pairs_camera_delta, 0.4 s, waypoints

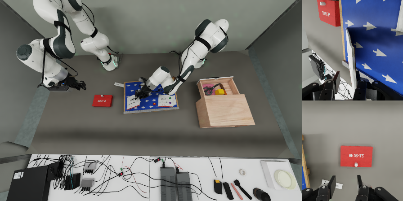R -516 -89 755, 5 33 94, -100 1 4, 43. L -119 -13 881, -62 57 54, 73 17 66, 33. Camera 1054, -4 -33 -94

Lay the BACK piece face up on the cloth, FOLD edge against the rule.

R: position x=+0 y=+0 z=+0 rotation rx=+0.0 ry=-0.1 rz=+0.2 grip=+1 | L: position x=+26 y=+8 z=+27 rotation rx=+0.0 ry=-0.5 rz=+0.2 grip=+11
